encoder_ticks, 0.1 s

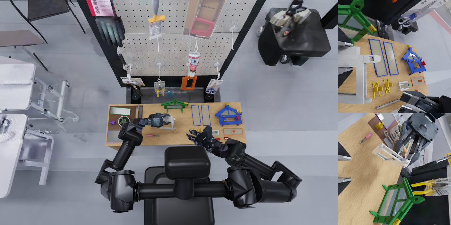R joints 12 -63 33 -136 -56 19 -9, 298 -88 223, 53 67 -52, 67 -71 -23, 26. L joints -2 29 -22 -115 -13 15 -58, 397 47 232, 25 -80 -55, -94 -6 -33, 30. Camera 63 48 1354, 32 -1 -95, -3 -100 0
2184,1329,2424,502,1415,2259,1942,26,2021,2383,1796,741,1901,2218,1386,30

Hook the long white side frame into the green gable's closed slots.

2184,1329,2424,502,1415,2259,1942,27,2082,2346,1832,708,1926,2250,1441,0
